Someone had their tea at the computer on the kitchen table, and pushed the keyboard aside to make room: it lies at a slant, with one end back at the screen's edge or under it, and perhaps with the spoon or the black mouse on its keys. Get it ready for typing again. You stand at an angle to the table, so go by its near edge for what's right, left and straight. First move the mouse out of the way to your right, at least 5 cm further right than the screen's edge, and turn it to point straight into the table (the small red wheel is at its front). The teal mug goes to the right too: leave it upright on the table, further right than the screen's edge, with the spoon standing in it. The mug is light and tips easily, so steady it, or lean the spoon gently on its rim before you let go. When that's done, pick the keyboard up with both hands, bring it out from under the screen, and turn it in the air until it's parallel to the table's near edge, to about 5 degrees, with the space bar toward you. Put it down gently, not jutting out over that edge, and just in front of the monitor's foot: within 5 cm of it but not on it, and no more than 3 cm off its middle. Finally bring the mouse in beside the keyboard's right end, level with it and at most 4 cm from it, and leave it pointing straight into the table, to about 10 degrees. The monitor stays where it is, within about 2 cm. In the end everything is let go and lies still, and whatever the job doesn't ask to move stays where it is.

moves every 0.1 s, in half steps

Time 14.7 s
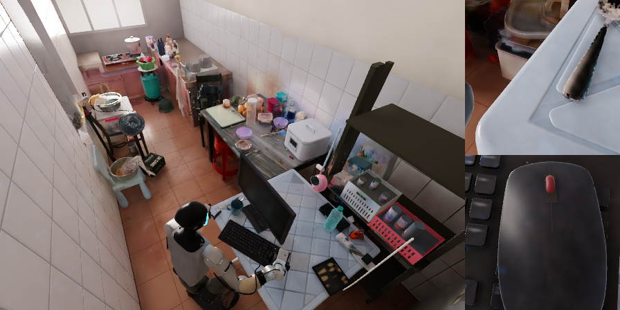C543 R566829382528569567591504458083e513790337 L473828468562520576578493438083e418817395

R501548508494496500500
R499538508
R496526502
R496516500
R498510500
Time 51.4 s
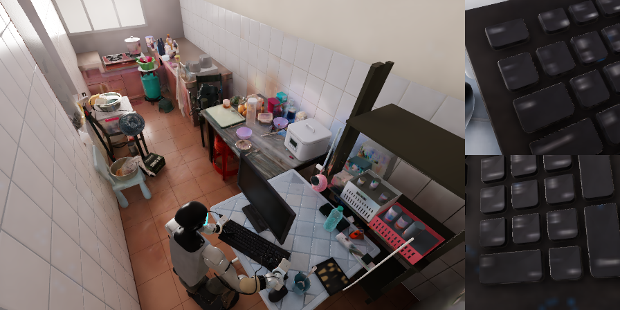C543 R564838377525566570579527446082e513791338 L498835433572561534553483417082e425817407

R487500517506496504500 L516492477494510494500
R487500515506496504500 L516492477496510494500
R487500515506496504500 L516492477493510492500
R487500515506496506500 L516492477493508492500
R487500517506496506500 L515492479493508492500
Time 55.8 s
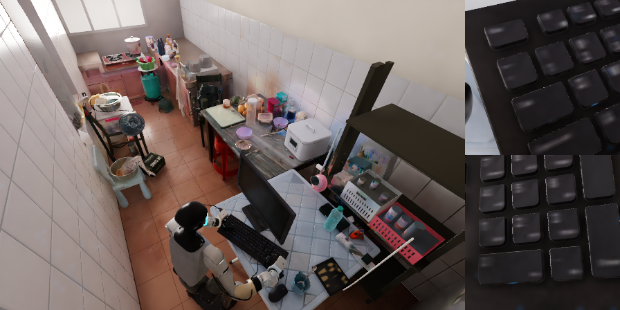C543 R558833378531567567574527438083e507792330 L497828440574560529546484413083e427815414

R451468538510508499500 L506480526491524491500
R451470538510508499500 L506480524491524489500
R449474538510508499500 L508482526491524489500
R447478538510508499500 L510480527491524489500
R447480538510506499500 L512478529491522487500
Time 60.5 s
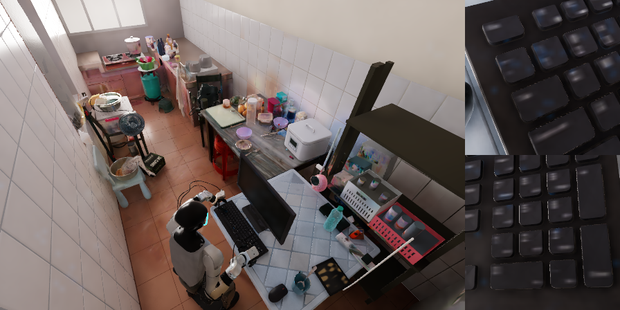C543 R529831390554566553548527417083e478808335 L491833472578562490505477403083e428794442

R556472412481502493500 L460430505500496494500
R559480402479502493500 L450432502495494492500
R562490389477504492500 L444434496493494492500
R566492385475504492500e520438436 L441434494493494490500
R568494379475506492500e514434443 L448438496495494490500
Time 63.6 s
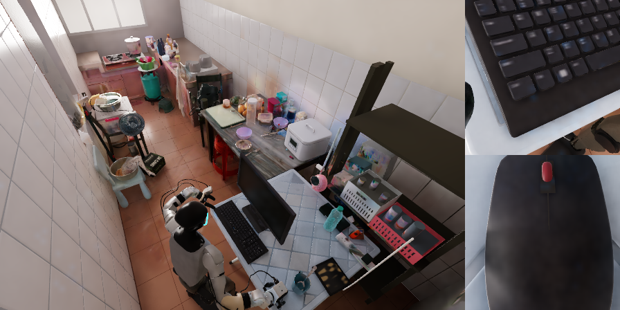C543 R560837341557575534549503413083e493788319 L473817466581557484506466406082e407789440

R498524504
R496514504
R494508504
R496506504
R496504504
R496504506
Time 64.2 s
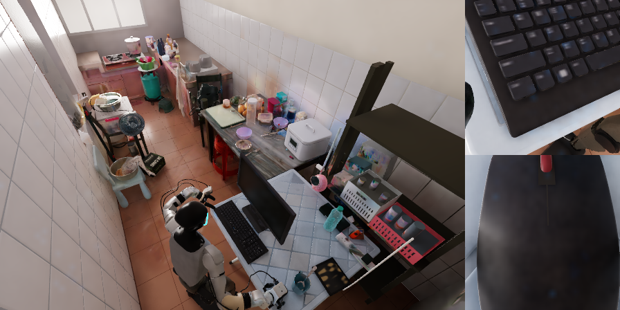C543 R560839341556575534549503413083e494789319 L473817466581557484506466406082e407789440

R498502504
R498502504
hold
hold
R500500502500500498467
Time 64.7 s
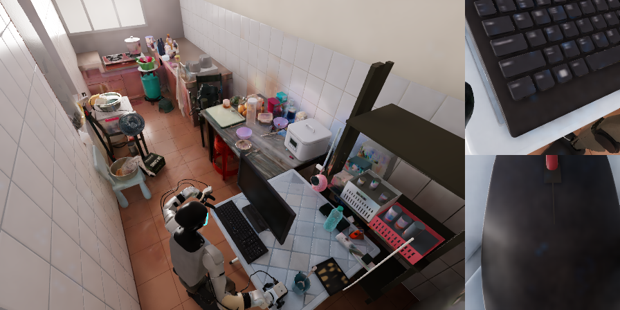C543 R560840341556575535550503413076e494789320 L473817466581557484506466406082e407789440

R500500500500500498467
R500500502500500498481
R502498500500500500489
R502498500500500500489
R500498500500500500489
R495480514
R490462529502504502490
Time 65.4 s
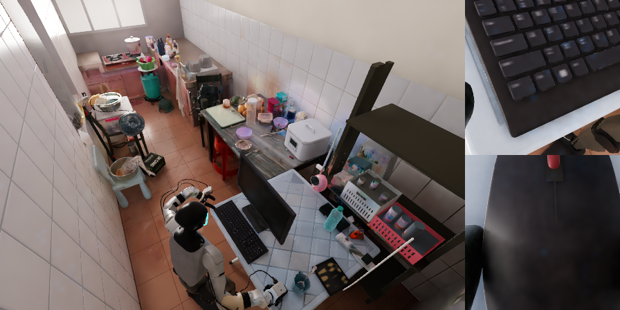C543 R559838342556576534550502413061e493790320 L473817466581557484506466406082e407789440

R478462562508506503490
R470472584510508503490
R459486599508504503490
R457490605
R457496605498494498490
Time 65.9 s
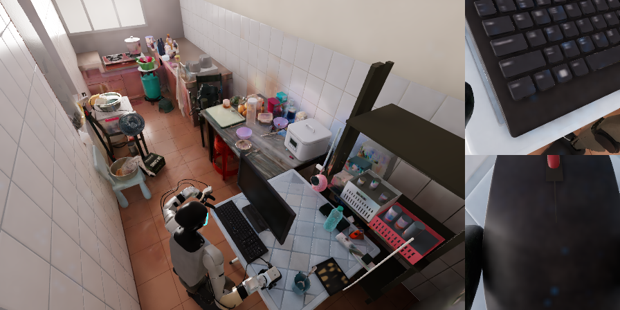C543 R552834361557575535546507411061e491796323 L473817466581557484506466406082e407789440

R453502604494490498490
R460512583492490499490
R466520565494492498490
R479526538496494500490
R487528521
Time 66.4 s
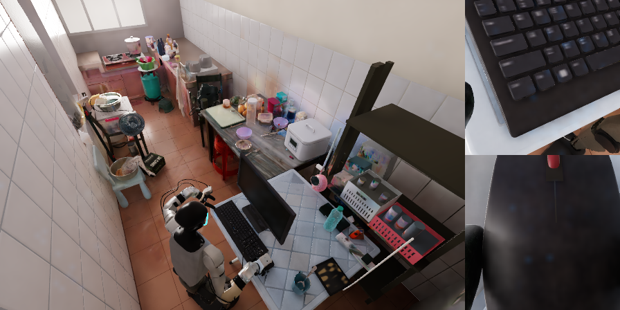C543 R546837375556576534550502413061e492803331 L473817466581557484506466406082e407789440

R497516512
R497510508
R497502508
R497500508
R497502508
R497500508
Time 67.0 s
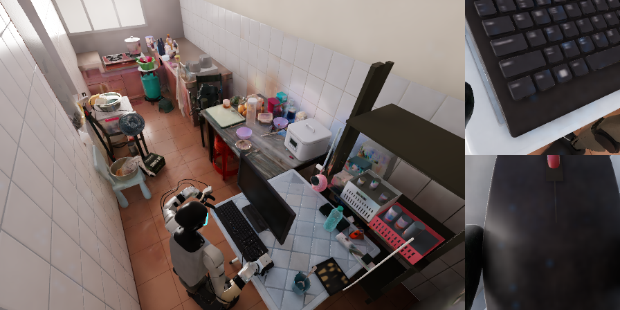C543 R546839376556576534550502414061e491803331 L473817466581557484506466406082e407789440

R498500506
R498500504
hold
hold
hold
hold
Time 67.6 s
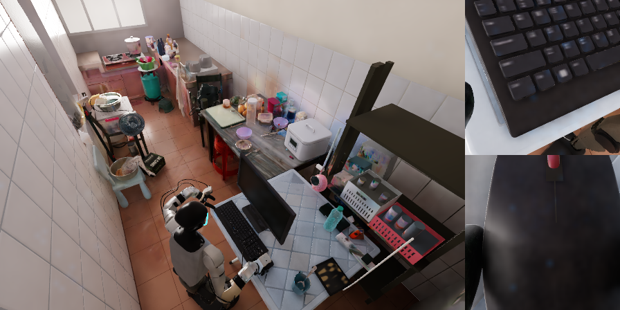C543 R545839376555576535551502414061e491803331 L473817466581557484506466406082e407789440

R500500500500500498514
R500500500500500498514
R500500500500500500510
hold
hold
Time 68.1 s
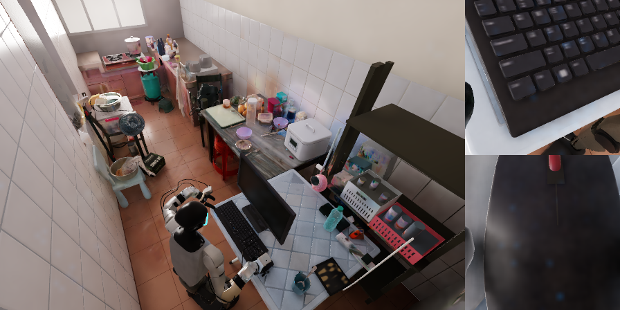C543 R546839376556575535551502414074e491803331 L473817466581557484506466406082e407789440

hold
hold
R491476493
R483454487
R475438482504502500500
R472438476506502500500
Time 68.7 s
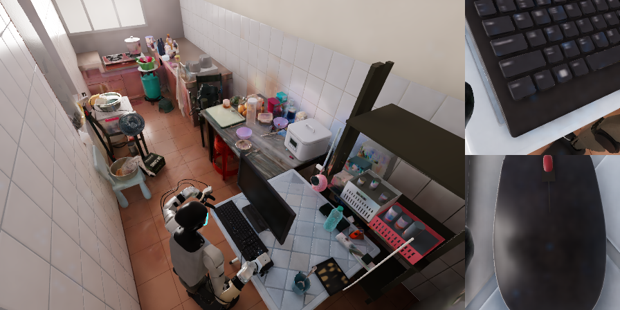C543 R543832374556575535550503413074e489802329 L473817466581557484506466406082e407789440

R467442462514508499500
R465444452520510499500e446468448
R466450450524512498500e436462448
R473450462526512496500
R484462475522510496500
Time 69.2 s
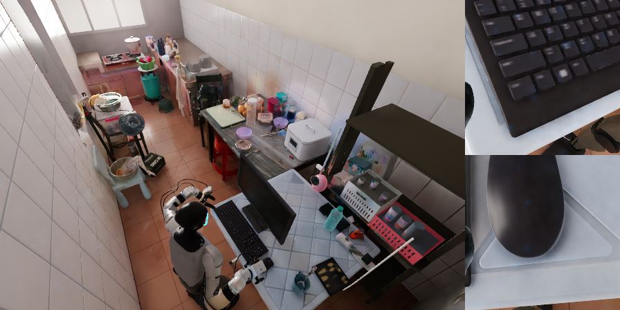C543 R536822363560570539541515410074e478797321 L473817466581557484506466406082e407789440

R488472479516506497500
R495484488508502499500
R498494494
hold
hold
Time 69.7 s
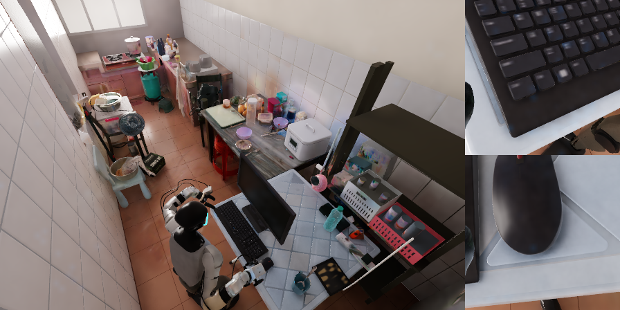C543 R535819362561567542541519411074e475796320 L473817466581557484506466406082e407789440

hold
hold
hold
hold
hold
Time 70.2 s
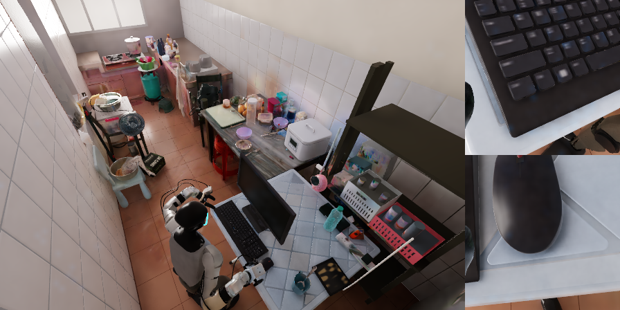C543 R535819361561568542540519411074e475796320 L473817466581557484506466406082e407789440

hold
hold
hold
hold
hold
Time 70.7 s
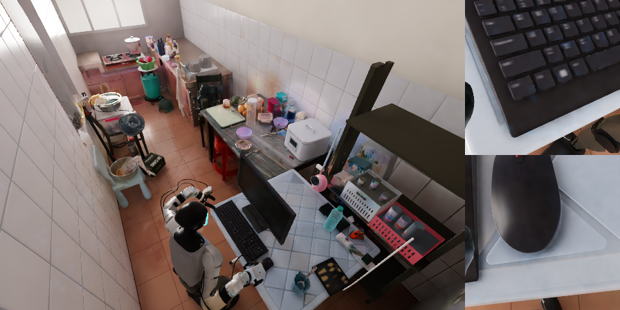C543 R535819361561568542540519410074e475796320 L473817466581557484506466406082e407789440

done
